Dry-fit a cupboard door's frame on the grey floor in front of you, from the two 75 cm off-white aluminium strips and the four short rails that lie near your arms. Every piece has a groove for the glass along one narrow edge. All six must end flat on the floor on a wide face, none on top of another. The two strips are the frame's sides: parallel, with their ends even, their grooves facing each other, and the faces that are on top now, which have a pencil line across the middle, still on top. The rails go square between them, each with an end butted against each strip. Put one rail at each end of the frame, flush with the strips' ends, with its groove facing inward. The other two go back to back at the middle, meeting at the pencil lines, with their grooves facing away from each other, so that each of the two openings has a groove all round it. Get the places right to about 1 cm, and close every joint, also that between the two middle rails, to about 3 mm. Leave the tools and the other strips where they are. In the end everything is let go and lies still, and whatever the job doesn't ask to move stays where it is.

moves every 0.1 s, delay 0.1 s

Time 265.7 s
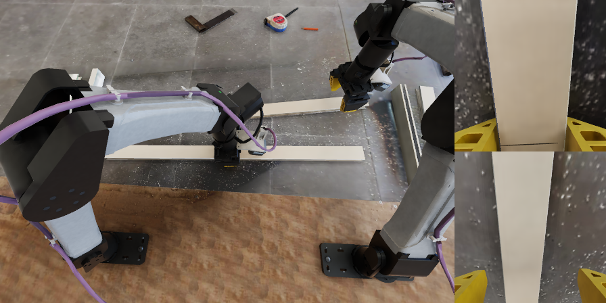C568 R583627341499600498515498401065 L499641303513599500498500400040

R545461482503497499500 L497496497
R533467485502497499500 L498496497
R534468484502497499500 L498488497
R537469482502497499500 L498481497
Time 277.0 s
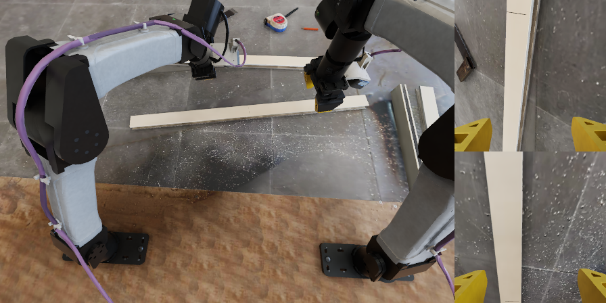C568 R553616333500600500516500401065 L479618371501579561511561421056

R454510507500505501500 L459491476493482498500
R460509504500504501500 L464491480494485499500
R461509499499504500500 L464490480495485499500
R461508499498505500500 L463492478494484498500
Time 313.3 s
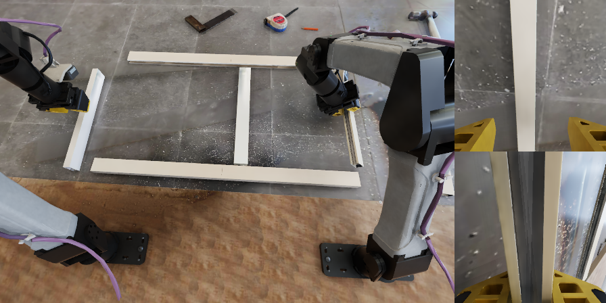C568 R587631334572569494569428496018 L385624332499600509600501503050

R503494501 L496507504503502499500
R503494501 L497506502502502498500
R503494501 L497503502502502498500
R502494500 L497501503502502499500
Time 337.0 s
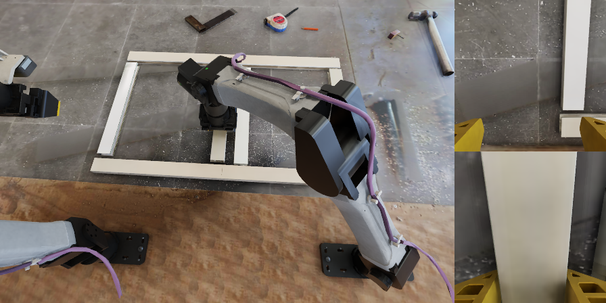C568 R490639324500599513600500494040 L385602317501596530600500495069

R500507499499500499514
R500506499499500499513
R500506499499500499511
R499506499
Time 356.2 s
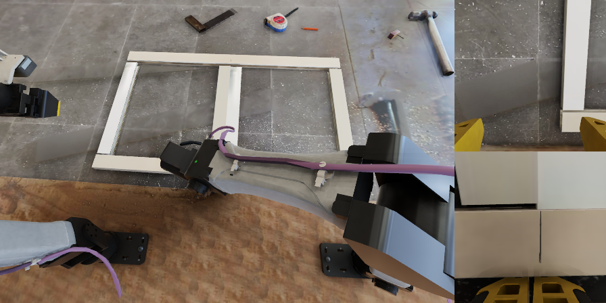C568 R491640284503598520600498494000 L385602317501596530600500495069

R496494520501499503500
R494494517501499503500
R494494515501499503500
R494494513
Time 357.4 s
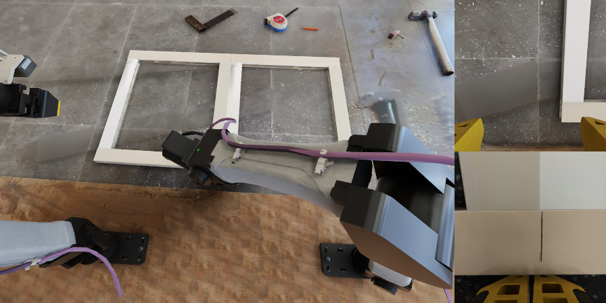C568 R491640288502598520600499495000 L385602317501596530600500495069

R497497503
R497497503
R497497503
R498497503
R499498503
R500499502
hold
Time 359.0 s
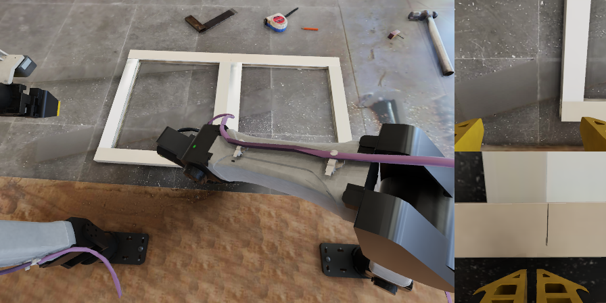C568 R488630288500598521600501495007 L385602317501596530600500495069

R541450488
R555470489498500495505
R547488489497500494500
R547494492498499494506
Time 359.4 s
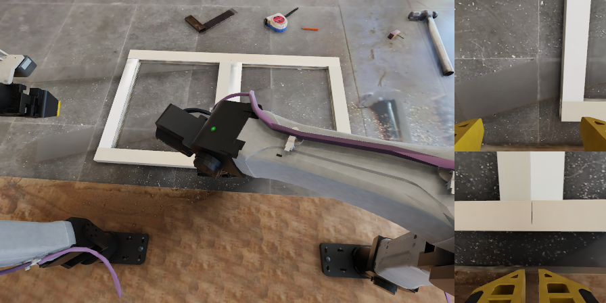C568 R497616288497597523600504493006 L385602317501596530600500495069

R547494493499498496506
R553492495499498497500
R540489497
R537490498501497500507
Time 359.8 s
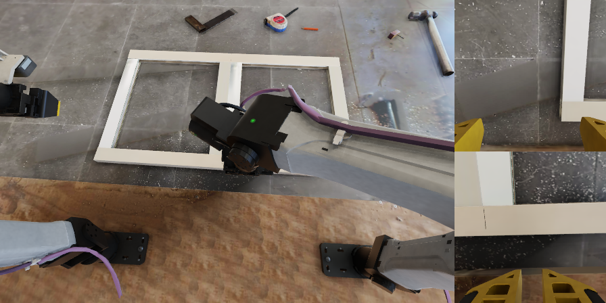C568 R511615290501598522600501492011 L385602317501596530600500495069

R538494497501496500507
R546495498500497499500
R535493498
R533493497501497501507
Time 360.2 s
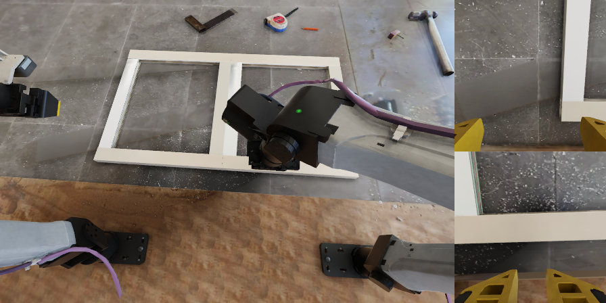C568 R523614292502597523600500492017 L385602317501596530600500495069

R536495495500496501507
R545496496500496500500
R533495496500496501500
R531496494500495501506
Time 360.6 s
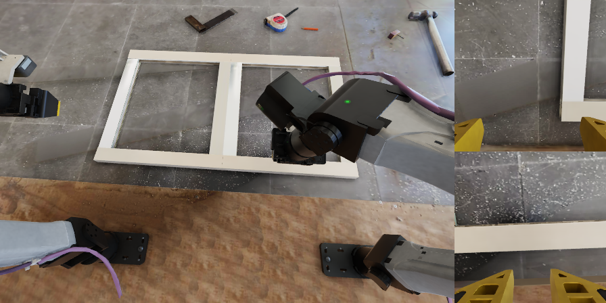C568 R535612294503597525600499491023 L385602317501596530600500495069

R533498493499495501506
R542498495499496501500
R530498494499496502500
R527498493499494502507
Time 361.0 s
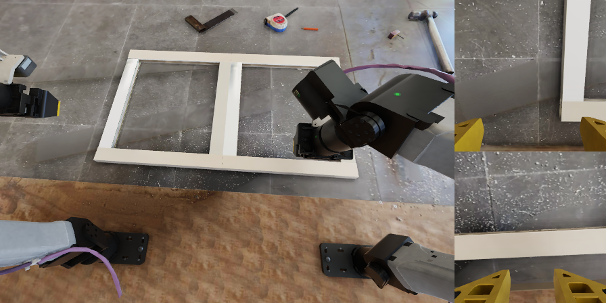C568 R548610296505596526599498490029 L385602317501596530600500495069

R529500493498494502507
R537499495499495503500
R527499494499495503500
R524499493499493503506
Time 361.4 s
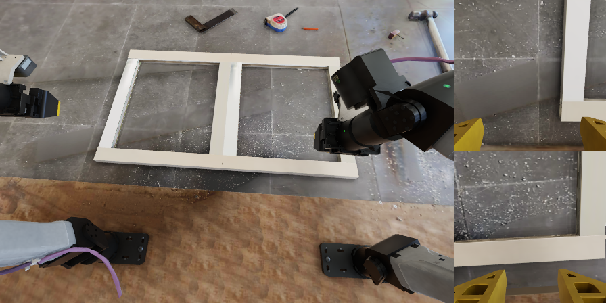C568 R559610298505596526599498489035 L385602317501596530600500495069

R526499494499492503506
R534499495500494503500
R524499494500494503500
R520500494500492503507
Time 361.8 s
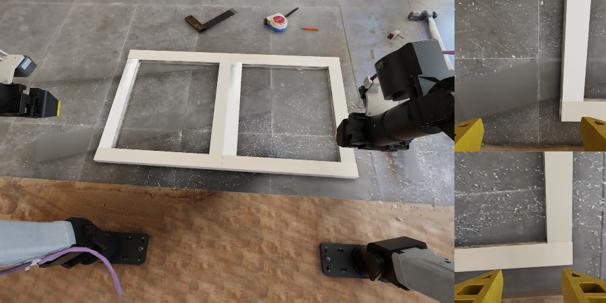C568 R571608300506596526599497489040 L385602317501596530600500495069

R522500496500492504507
R530498498501494504500
R521498499501494504500
R518496502502492504507
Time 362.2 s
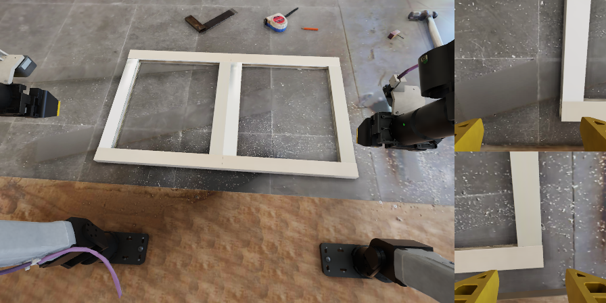C568 R583608299506597525599497489047 L385602317501596530600500495069

R520495506503492504507
R529494509503494504500
R519494508503494504500
R518494509504492504506
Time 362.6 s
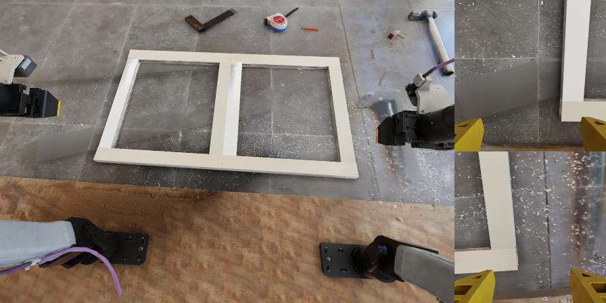C568 R595608300506597524599497490053 L385602317501596530600500495069

R521493510504492504506
R530492511505494504500
R519493510504494503500
R518494510504493503507
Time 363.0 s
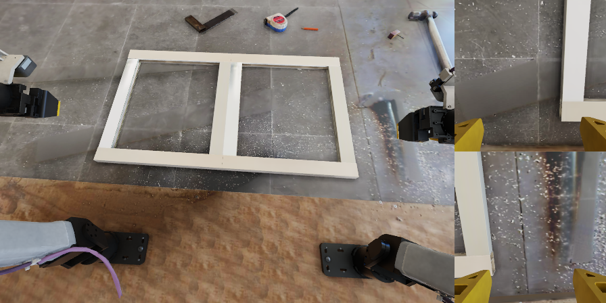C568 R606607302505597525599497490058 L385602317501596530600500495069

R521493512505493504507
R527493512505495504500
R519494509504495504500
R511494508504494504500
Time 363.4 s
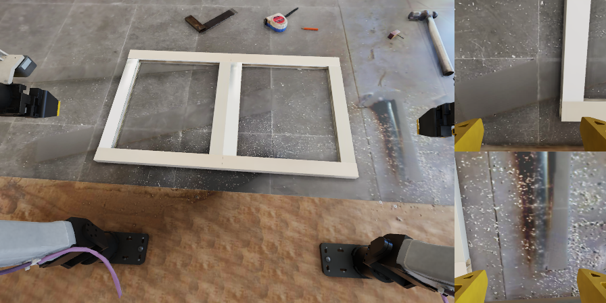C568 R619606304505596527600497491064 L385602317501596530600500495069

R506494508504494504500
R506495507503495505500
R503496506502496505500
R500496505502496505500
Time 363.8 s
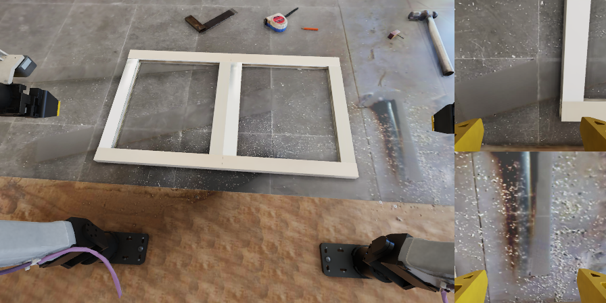C568 R626604306506596529600496493064 L385602317501596530600500495069

R497496504502496505500
R497493503502497506506
R498491503502497506506
R495492502502497506500
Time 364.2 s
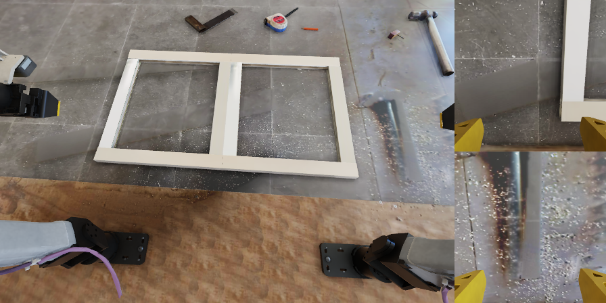C568 R630603307507595529600495494070 L385602317501596530600500495069

R490496501501497506500
R485499501501497507500
R485500501501497507500
R486499502501497506500
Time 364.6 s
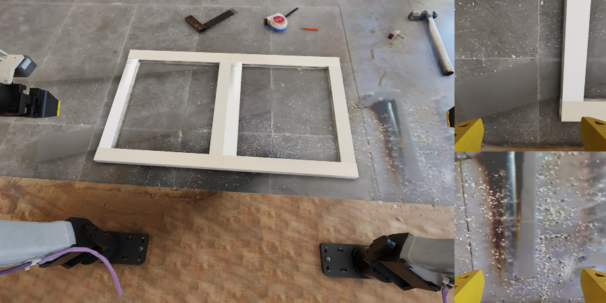C568 R631602307506595529600495495070 L385602317501596530600500495069

R486498502502498506500
R486498502502498506500
R486498502502498506500
R486498502502498506500
R486498502502498506500
R487498502502498506500
R488499501501498505500
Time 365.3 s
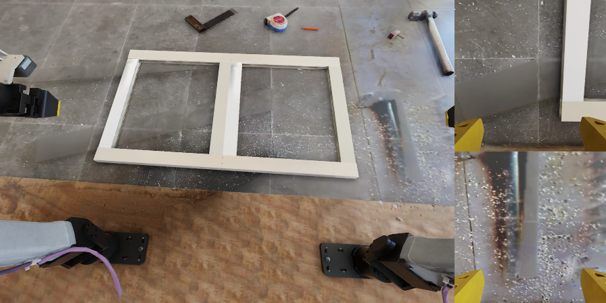C568 R629602307503595530600498496070 L385602317501596530600500495069

R491498501501499503500
R493498501
R494498501
R494498501
R494498501
R494498501
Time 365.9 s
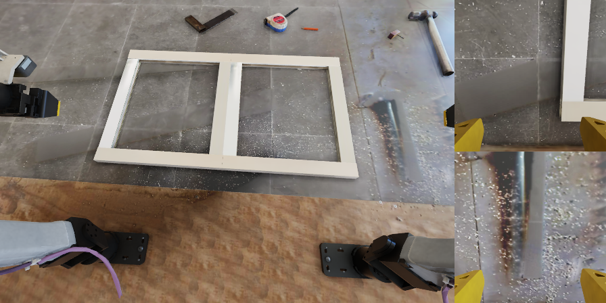C568 R629602308502595530600499496070 L385602317501596530600500495069

R496498500
R497498500
R498498500
R498499499
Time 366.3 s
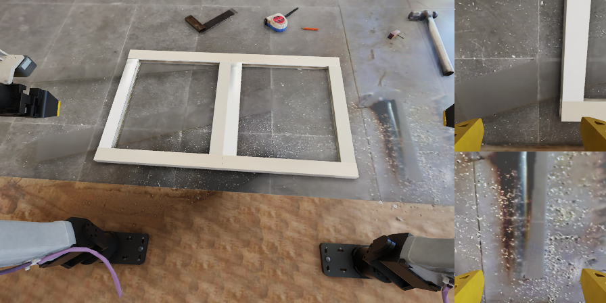C568 R628602308501595530600500496070 L385602317501596530600500495069

R499499499
R499498500
R498498500
R498498500
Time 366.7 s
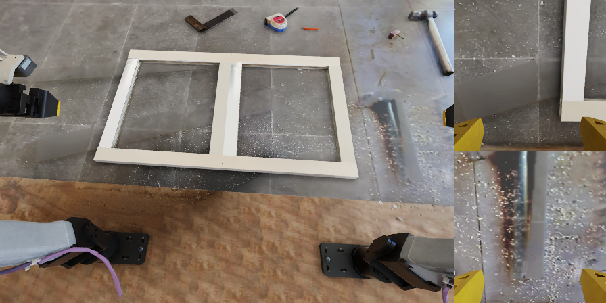C568 R628602308501595530600500496070 L385602317501596530600500495069

R499498499
R499499499
R499499500
R498498500
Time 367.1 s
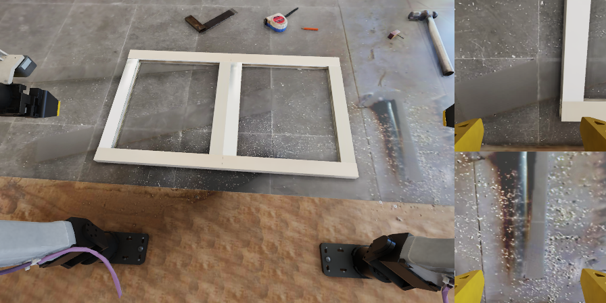C568 R628602308501595530600500496070 L385602317501596530600500495069

R498498500
R499498499
R499498500
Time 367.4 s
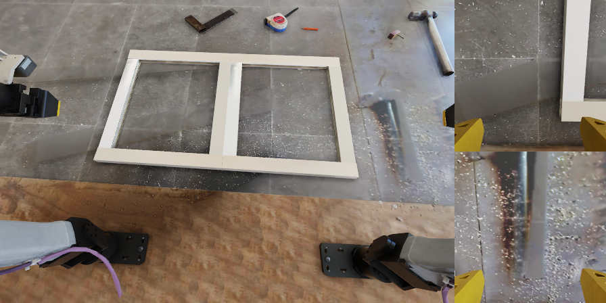C568 R628602308501595530600500496070 L385602317501596530600500495069

R499499500
R498499500
done
